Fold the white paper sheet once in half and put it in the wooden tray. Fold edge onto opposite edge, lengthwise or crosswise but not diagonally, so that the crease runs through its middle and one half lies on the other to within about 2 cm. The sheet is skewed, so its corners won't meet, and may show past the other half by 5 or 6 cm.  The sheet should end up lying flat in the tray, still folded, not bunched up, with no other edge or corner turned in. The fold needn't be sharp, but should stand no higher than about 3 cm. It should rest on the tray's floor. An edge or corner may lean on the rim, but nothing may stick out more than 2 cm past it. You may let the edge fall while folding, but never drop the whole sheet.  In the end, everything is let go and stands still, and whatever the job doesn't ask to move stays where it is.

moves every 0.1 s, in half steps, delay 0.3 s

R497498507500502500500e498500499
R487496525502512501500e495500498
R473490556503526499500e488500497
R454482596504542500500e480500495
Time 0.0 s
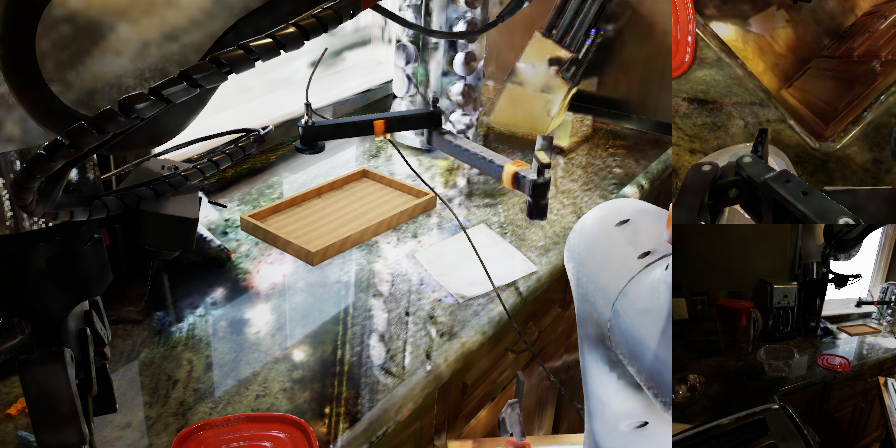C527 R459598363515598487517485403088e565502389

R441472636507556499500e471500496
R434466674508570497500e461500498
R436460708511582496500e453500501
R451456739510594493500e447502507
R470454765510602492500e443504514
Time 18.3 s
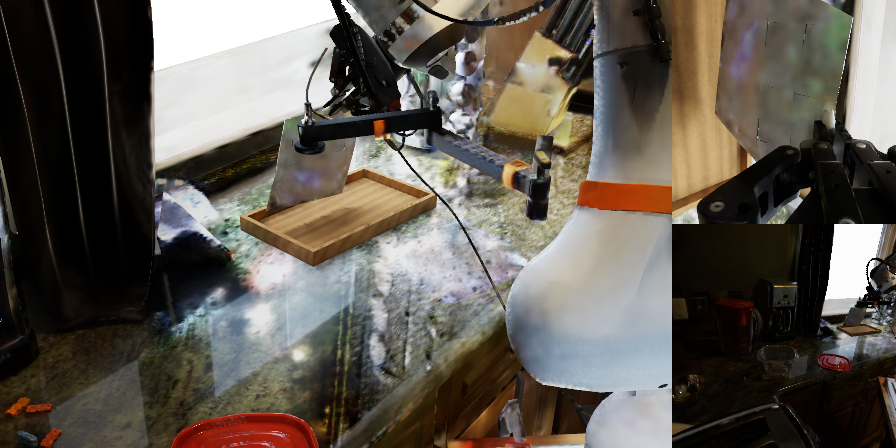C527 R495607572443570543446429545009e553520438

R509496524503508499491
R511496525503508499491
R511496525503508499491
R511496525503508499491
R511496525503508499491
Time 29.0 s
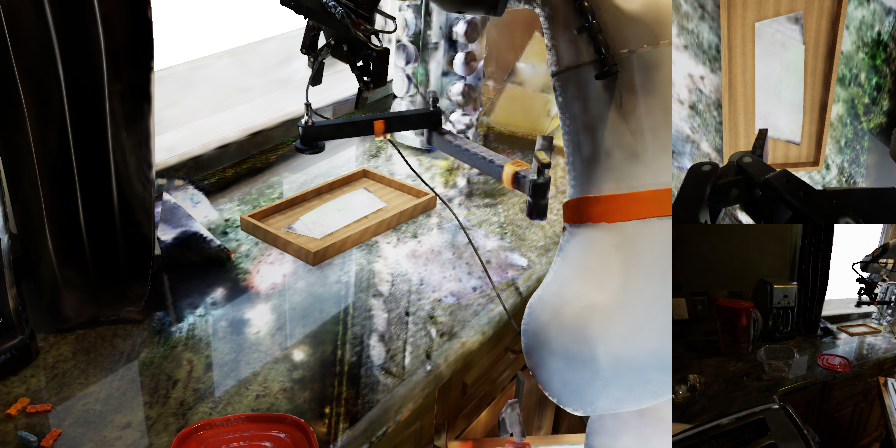C527 R498601562485598513425480563088e542523438

hold
hold
hold
hold
hold
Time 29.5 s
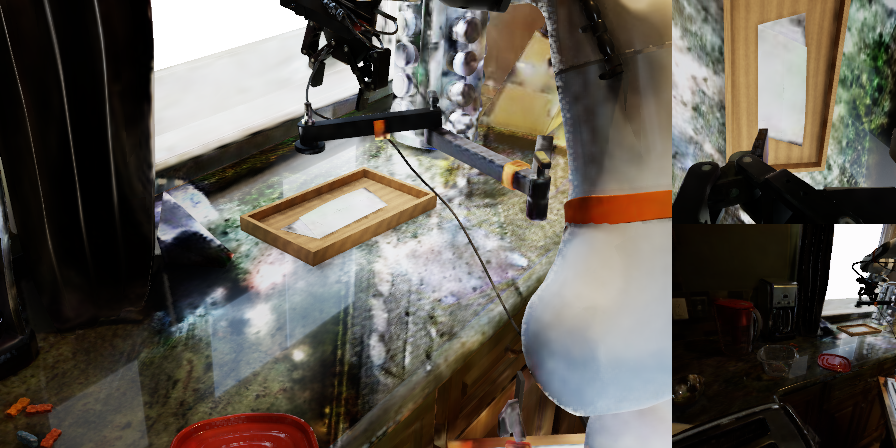C527 R498601561485598513425480563088e542522437

hold
hold
hold
hold
hold
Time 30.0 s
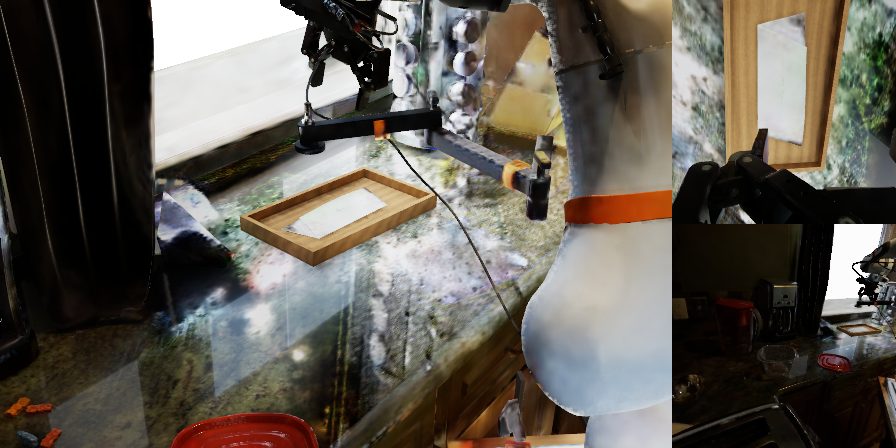C527 R498601561485598513425480563088e542522437

hold
hold
hold
hold
hold
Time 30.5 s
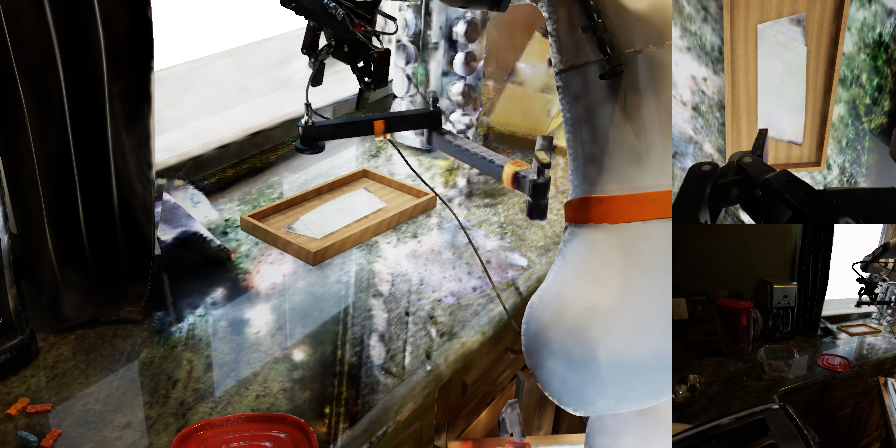C527 R498601561485598513425480563088e542522437

done
